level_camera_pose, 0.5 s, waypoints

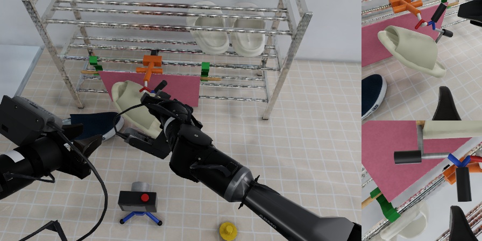R -33 493 407, -23 43 87, -80 -60 9, 36. L -176 438 277, 47 50 73, 84 0 -54, 40. Camera 764, 0 81 58, 100 0 0
R492623352477543587420440509036 L456610319547550573584500446040

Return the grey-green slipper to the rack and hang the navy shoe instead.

R492622353477541588419442505036
